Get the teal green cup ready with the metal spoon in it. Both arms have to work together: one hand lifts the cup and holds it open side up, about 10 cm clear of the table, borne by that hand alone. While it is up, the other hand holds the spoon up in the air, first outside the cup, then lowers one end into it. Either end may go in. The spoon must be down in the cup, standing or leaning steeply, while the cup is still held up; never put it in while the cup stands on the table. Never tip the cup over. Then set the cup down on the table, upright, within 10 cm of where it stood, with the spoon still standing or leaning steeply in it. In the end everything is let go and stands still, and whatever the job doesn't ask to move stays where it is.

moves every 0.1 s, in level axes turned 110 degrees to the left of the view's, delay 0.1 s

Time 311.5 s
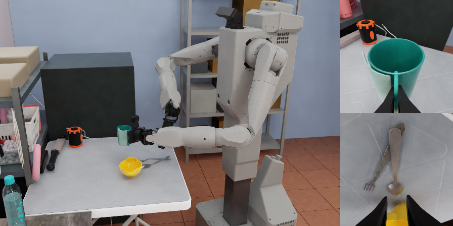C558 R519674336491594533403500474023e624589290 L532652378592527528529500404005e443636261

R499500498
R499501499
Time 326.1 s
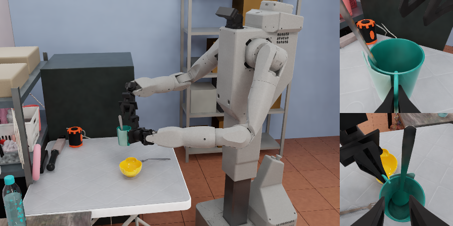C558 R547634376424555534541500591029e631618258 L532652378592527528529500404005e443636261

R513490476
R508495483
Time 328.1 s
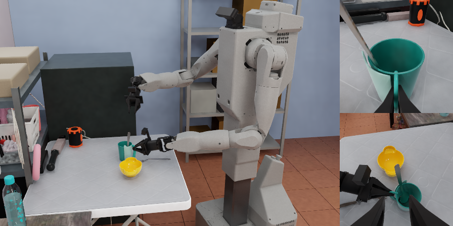C558 R552630367424555534541501591029e638615251 L537677371554526580583500444005e464650228

L500505499
L500505499
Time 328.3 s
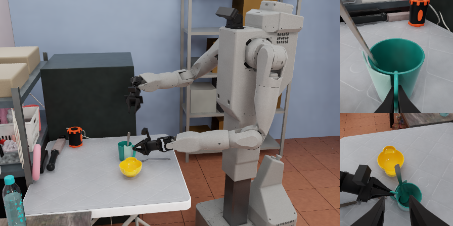C558 R552630367424555534541501591029e638615251 L537677371554526580583500444005e464650228

L500505499
L500504500
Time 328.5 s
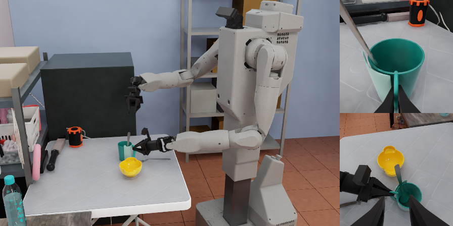C558 R552630367424555534541501591029e638615251 L537677371554525580583500444005e464650229

L500503499
L500503499
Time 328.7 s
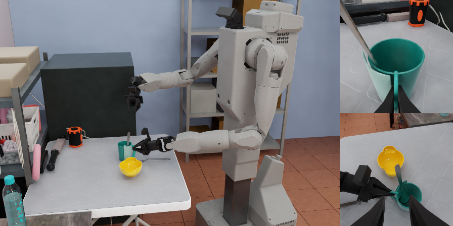C558 R552630367424555534541501591029e638615251 L537677371554525580583500444005e465650229

hold
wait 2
L500501500500499500536
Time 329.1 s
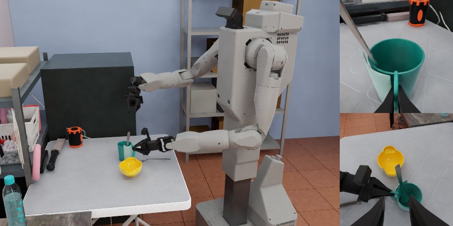C558 R552630367424555534541501591029e638615251 L537677372554526580583501444005e465650229

L500501500500499500536
L501500500500500499526
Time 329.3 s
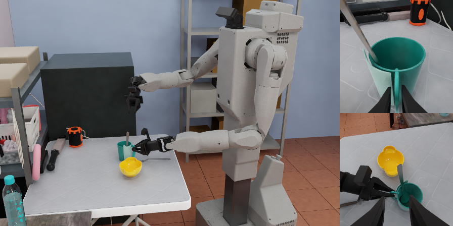C558 R552630367424555534541501591029e638615251 L537678372553526580583501444023e465650229

L501497500500500499507
L501496501
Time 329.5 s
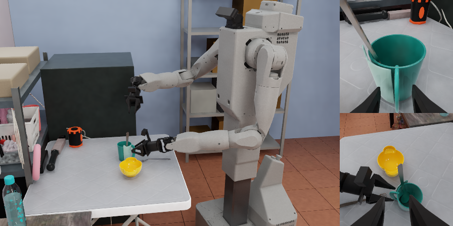C558 R552630367424555534541501591029e638615251 L537678371553527580583501445038e465650229

L501497500
hold
L498498498
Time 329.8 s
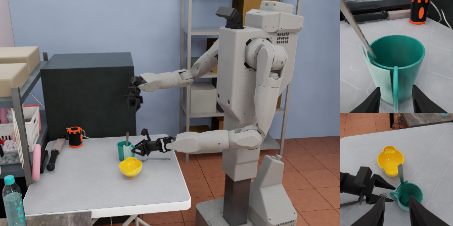C558 R552630367424555534541501591029e638615251 L537678371553527580583501445038e465650229

L497497496
L492493489
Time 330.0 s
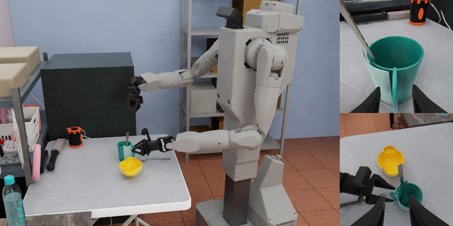C558 R552630367424555534541501591029e638615251 L538677371554526580583500444038e465650228

L486491483
L480484476
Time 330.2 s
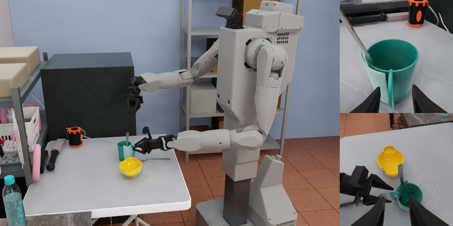C558 R552630367424555534541501591029e638615251 L538674369554526580583499444038e464650226

L472482472
L471481473
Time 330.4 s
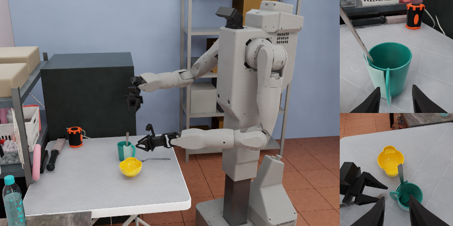C558 R552630367424555534541501591029e638615251 L535670364554525580583499445038e462651221

L476482476
L484488483
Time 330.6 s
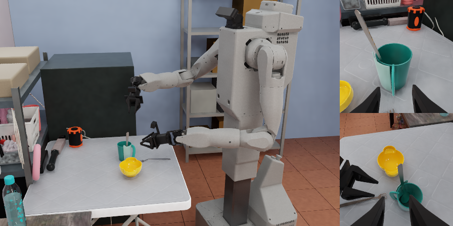C558 R552630367424555534541501591029e638615251 L531665359553526581583499445038e458651215

L488492488
L491499494
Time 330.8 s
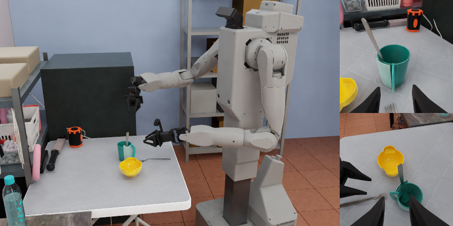C558 R552630367424555534541501591029e638615251 L529662356554525581583499445038e456651212

L492502499
L494503500
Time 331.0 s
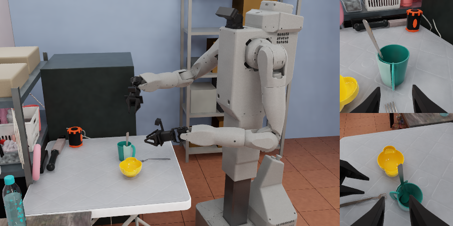C558 R552630367424555534541501591029e638615251 L528661355554525581583499445038e455651211

L495504500
L495503500
L495503500
L496503500
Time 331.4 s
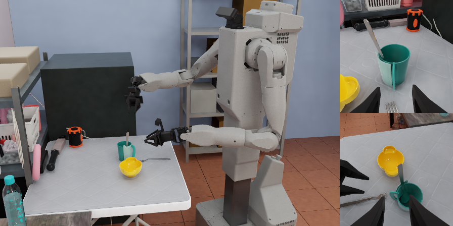C558 R552630367424555534541501591029e638615251 L528662355553526580583499445038e455651211

L497502500
hold
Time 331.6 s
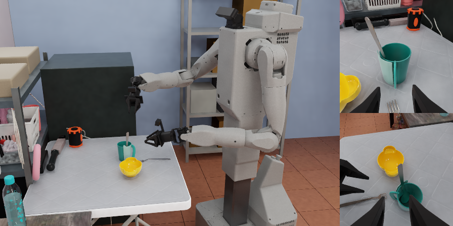C558 R552630367424555534541501591029e638615251 L527662355553526580583500445038e454651211

hold
hold
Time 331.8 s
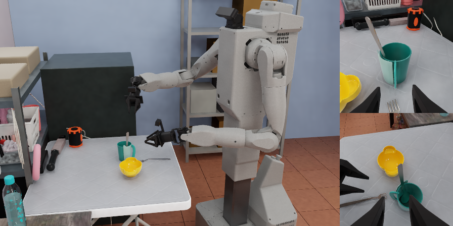C558 R552630367424555534541501591029e638615251 L527662355553526580583500445038e454651211

hold
hold
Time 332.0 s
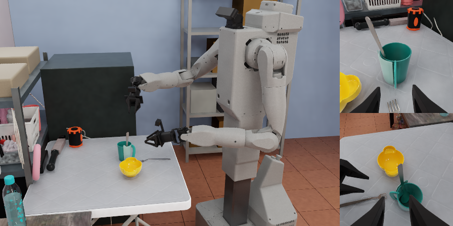C558 R552630367424555534541501591029e638615251 L527662355553526580583500445038e454651211

hold
hold
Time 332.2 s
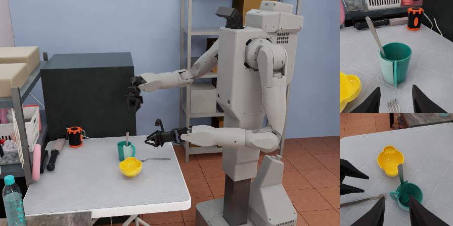C558 R552630367424555534541501591029e638615251 L527662355553526580583500445038e454651211

hold
hold
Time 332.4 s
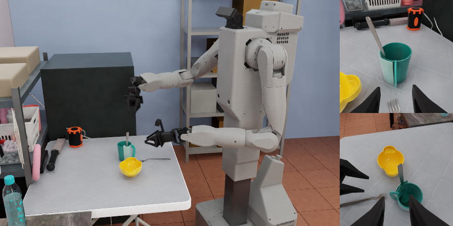C558 R552630367424555534541501591029e638615251 L527662355553526580583500445038e454651211

hold
hold
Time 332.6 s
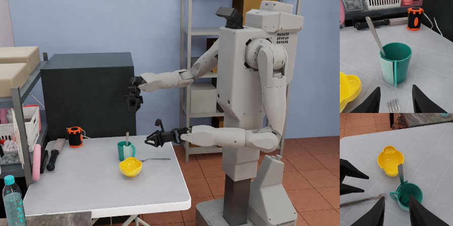C558 R552630367424555534541501591029e638615251 L527662355553526580583500445038e454651211

hold
hold
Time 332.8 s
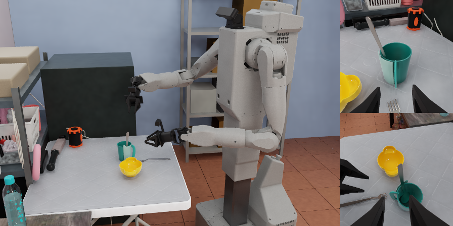C558 R552630367424555534541501591029e638615251 L527662355553526580583500445038e454651211

done
